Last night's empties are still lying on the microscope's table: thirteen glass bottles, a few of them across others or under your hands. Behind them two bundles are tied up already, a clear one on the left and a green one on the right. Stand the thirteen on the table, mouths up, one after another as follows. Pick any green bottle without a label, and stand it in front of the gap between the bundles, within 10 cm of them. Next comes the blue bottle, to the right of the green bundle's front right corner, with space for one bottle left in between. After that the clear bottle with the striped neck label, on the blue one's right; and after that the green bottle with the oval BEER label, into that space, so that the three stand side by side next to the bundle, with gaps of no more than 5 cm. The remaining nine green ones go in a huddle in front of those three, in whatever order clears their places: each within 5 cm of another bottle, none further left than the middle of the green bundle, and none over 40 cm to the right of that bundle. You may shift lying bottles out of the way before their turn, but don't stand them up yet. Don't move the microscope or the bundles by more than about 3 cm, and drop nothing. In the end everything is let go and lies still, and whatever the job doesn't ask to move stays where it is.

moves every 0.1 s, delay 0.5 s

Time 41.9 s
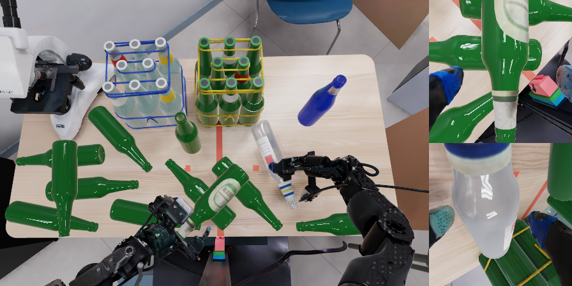C576 R546710286438576520423444471078e576632237 L489683247556572540571483431092e419626197

hold
R500500500500500500460
R500500500500500500460
R500500500500500500460
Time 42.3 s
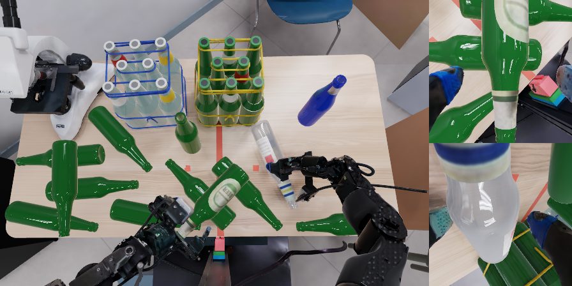C576 R545711286438576520423444471078e575633237 L489683247556572540571483431092e419626197

R499500500500500500460
R499500500500500500460
R500500501500500500460
R503491500
R504482498499501500490
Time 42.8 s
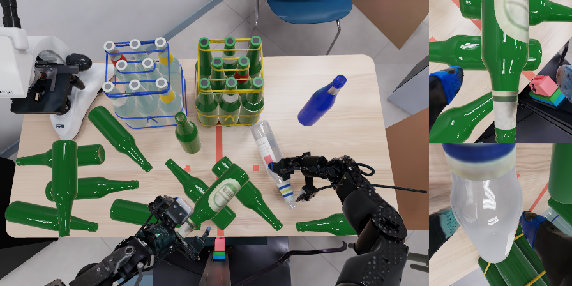C576 R545711286438576520422444471062e575633237 L489683247556572540571483431092e419626197

R510474495497506504490
R509470497497511509490
R509473498497514511490
R509478498496515511490
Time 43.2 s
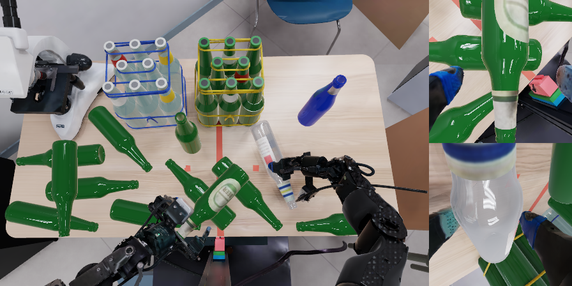C576 R545711285439576520422444471062e577632236 L489683247556572540571483431092e419626197

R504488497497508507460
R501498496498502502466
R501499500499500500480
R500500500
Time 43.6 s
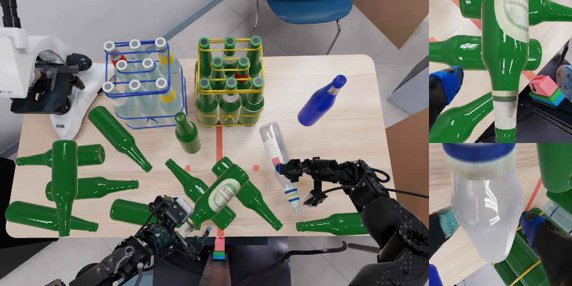C576 R550701283436573524424437486054e583627232 L489683247556572540571483431092e419626197

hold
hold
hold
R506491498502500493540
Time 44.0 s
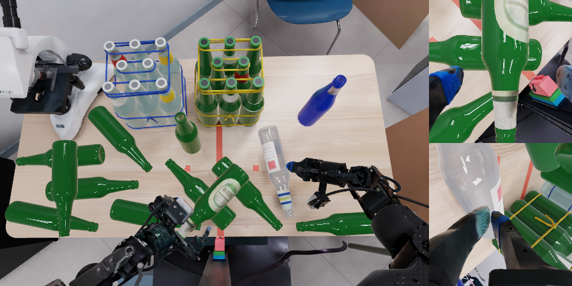C576 R551699282433570525427432493000e586626229 L489683247556572540571483431092e419626197

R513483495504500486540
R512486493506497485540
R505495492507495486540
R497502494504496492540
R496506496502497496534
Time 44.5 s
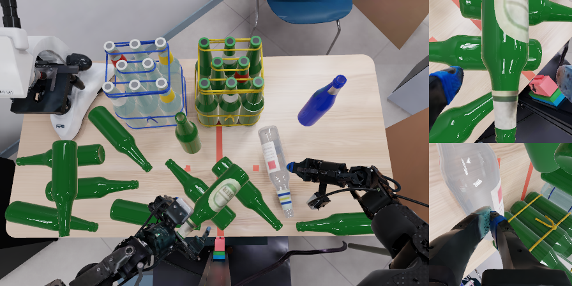C576 R551698282436572526424435493011e587624228 L489683247556572540571483431092e419626197

R497508499501499497518
R495508499501499498506
R496508499501498497500
R498506499
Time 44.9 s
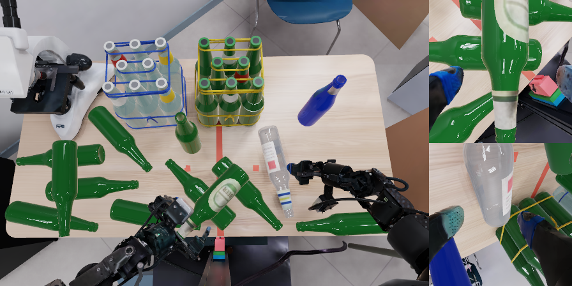C576 R555695281449580531414451485074e591618225 L489683247556572540571483431092e419626197

R499503499
hold
hold
hold
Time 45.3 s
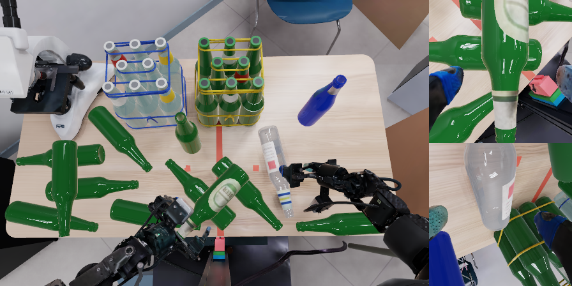C576 R554697281452582532412455482092e591619225 L489683247556572540571483431092e419626197

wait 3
R494511503500501500485
R489520506500501500485
R487522505500500500492
R493514503
R496511502
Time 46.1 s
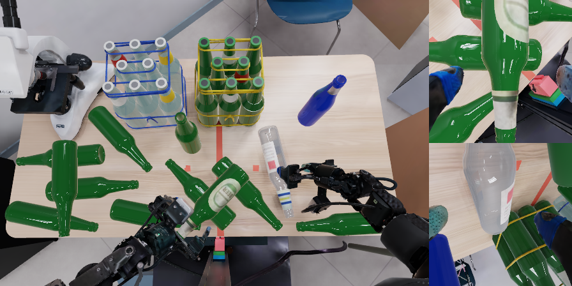C576 R553698281452582532412456481092e590621226 L489683247556572540571483431092e419626197

R495511503
R494510503
R495508503
R496507503
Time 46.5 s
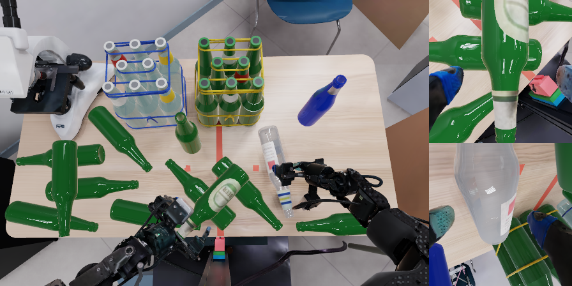C576 R549705283453582532412456482078e586625228 L489683247556572540571483431092e419626197

R496506503
R496505503
R497505503
R497503503
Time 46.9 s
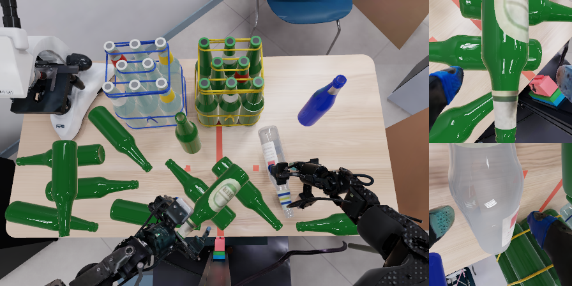C576 R547709284453582532412456482078e584628230 L489683247556572540571483431092e419626197

R498501502
hold
hold
hold
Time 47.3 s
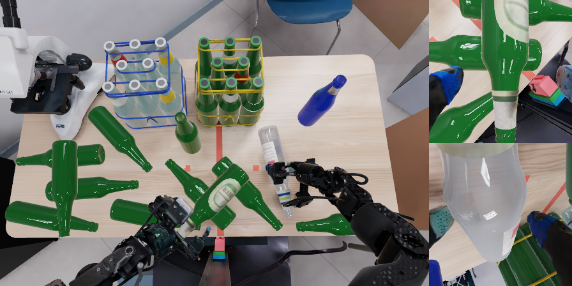C576 R546712284453582532412456482078e582630231 L489683247556572540571483431092e419626197

hold
hold
hold
hold
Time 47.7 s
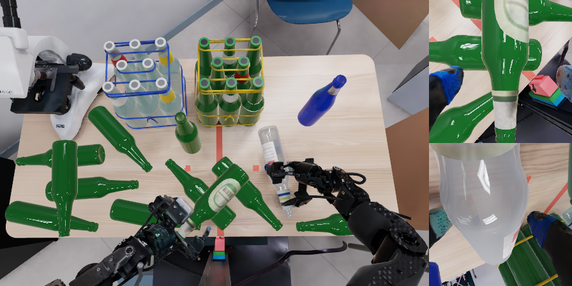C576 R545712285453582532412456482078e581631231 L489683247556572540571483431092e419626197

R500500500500500500460
R500500500500500500460
R500500500500500500460
R500500500500500500460
R500500500500500500460
R500500500500500500460
R504484498499503503490
R508469496498506505490
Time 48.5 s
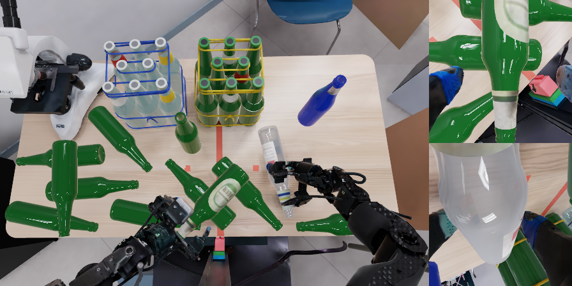C576 R545712285453582532412456482063e581631231 L489683247556572540571483431092e419626197

R510468498498510509490
R507473503499513512490
R502485502499508508490
R499492502501502503490
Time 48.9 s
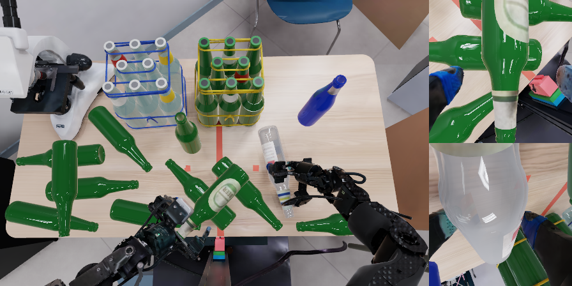C576 R546711284453583531412456484063e582629230 L489683247556572540571483431092e419626197

R498494504
R498494505
R499494506
R499494506
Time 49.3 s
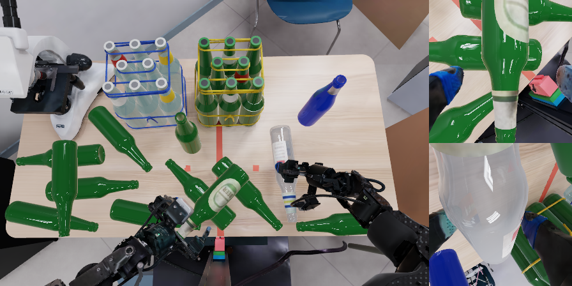C576 R550703282450580533415447498063e587625227 L489683247556572540571483431092e419626197

R499495504
R499497502
hold
hold
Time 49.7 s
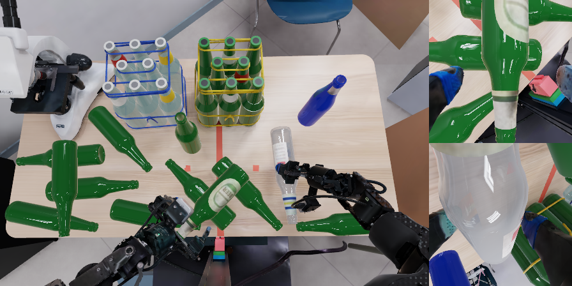C576 R550703282449579534415447498063e588624226 L489683247556572540571483431092e419626197

hold
hold
R504496499498506505490
R508491498496512510490
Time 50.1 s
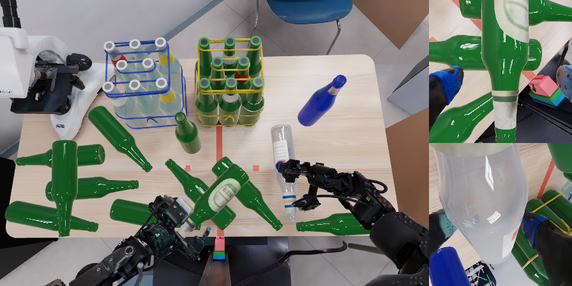C576 R550702283449578535416446498063e588624226 L489683247556572540571483431092e419626197

R513491497495514510490
R512493496495514510490
R510494496496513511490
R510494496496513511490
R512495497495514511490
R514495497495514511490
R513495498496513511490
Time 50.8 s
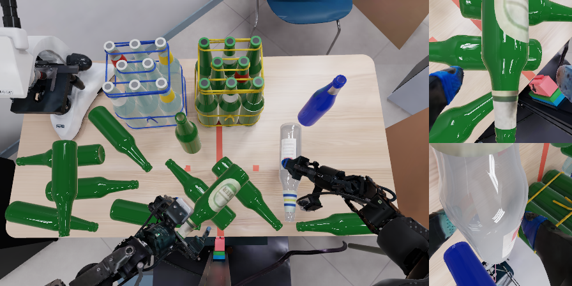C576 R554698283445572542427434518063e590622223 L489683247556572540571483431092e419626197

R513495499496513510490
R513496500496514510490
R513495501496514511490
R513495502497513511490
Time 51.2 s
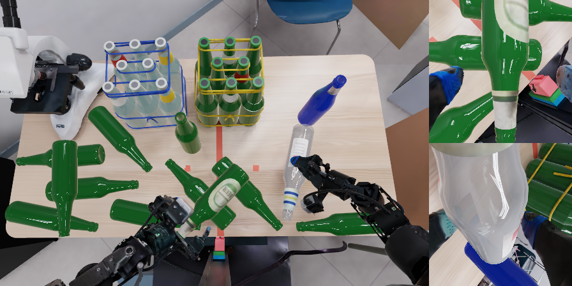C576 R558695283443565550445424536063e591621220 L489683247556572540571483431092e419626197

R513495504497513511490
R513495506497513512490
R513495507497513512490
R512495508497513512490
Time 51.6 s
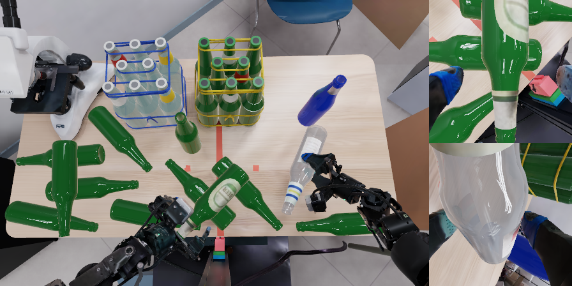C576 R563692284445559559467420549063e592620218 L489683247556572540571483431092e419626197

R511495509497513512490
R510494510498513512490
R510494511499513513490
R511494512499513513490
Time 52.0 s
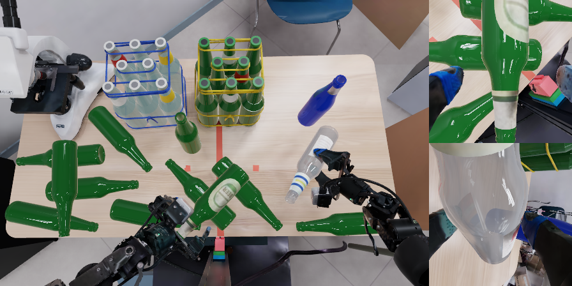C576 R568690287450552569492418557063e592621217 L489683247556572540571483431092e419626197

R511494512499512513490
R512493513499512513490
R511493514499512513490
R511492515500513513490
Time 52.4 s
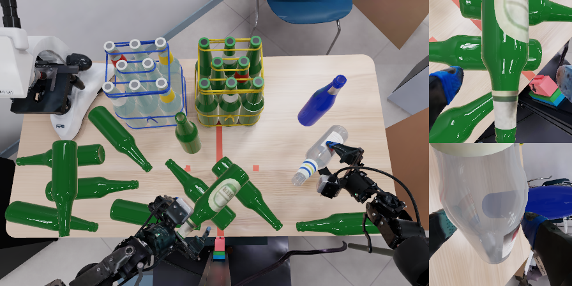C576 R574687292457547577519421559063e591622217 L489683247556572540571483431092e419626197

R512491516500513513490
R511491516500512513490
R512490517501512513490e494510501
R512490517501513514490e493511502
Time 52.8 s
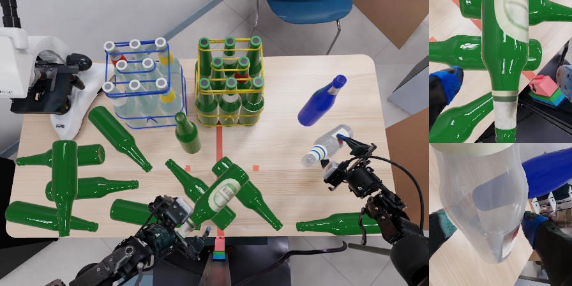C576 R579686297465543583544429555063e590624217 L489683247556572540571483431092e419626197

R512491516501513514490
R510494515501512514490
R511492517502512514490
R511490518502512514490
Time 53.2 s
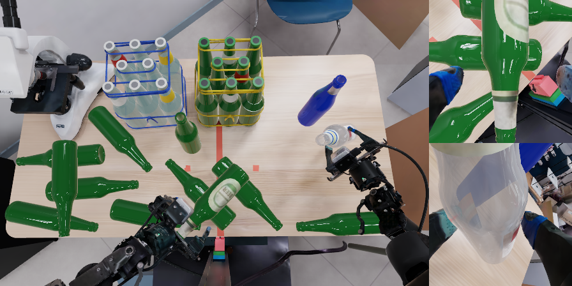C576 R584684303476540588565440546063e589626218 L489683247556572540571483431092e419626197

R511491517502513514490
R510491517502512514490
R508493517502512514490
R509493517502512513490
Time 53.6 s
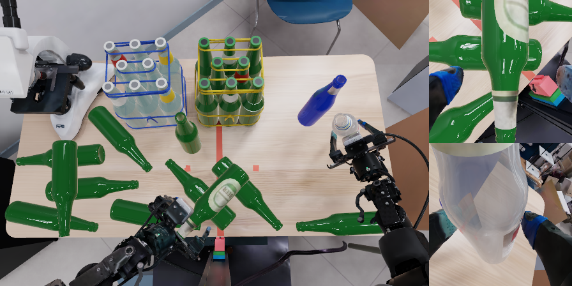C576 R589683309487539591584455531063e586630219 L489683247556572540571483431092e419626197

R508494517502512513490
R507498516502512514490
R506500515502512514490
R503505511502508509490
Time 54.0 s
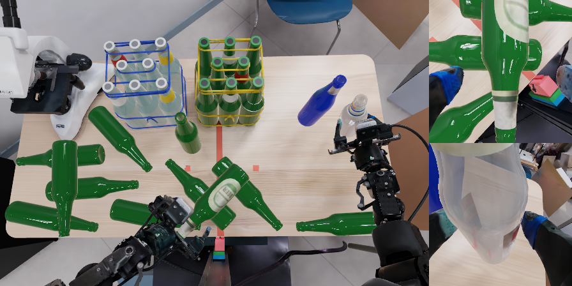C576 R594682315498540592595473513063e583632222 L489683247556572540571483431092e419626197

R501505508503504504490
R500505505503502503490
R498503505503500502490
R498501506503500501490
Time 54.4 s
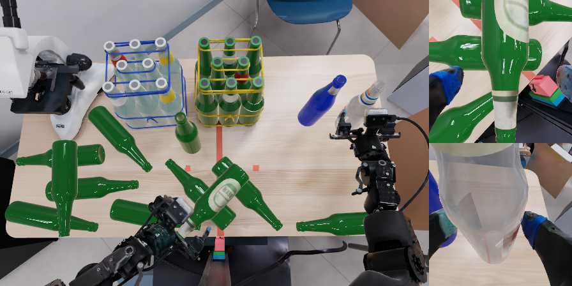C576 R598684320508543590600492495063e579635227 L489683247556572540571483431092e419626197

R497500506503500501490
R497501506503500501490
R497502505503499501490
R497501504
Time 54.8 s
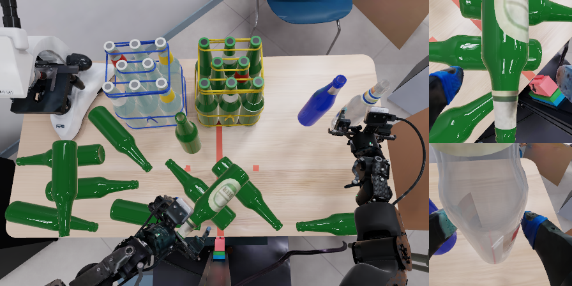C576 R599688320512544589599497488063e576636231 L489683247556572540571483431092e419626197

R496500502
R495500502
R495499502
R495499502
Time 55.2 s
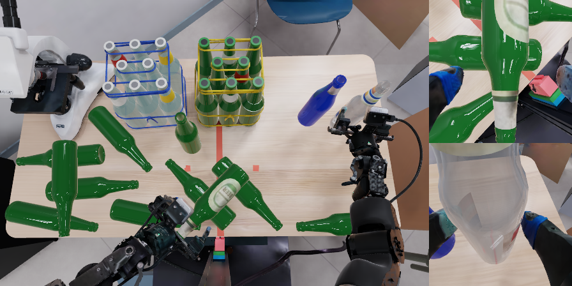C576 R600689322514543589599500485063e574636234 L489683247556572540571483431092e419626197

R495500501
R496500501
R496500501
R497500501
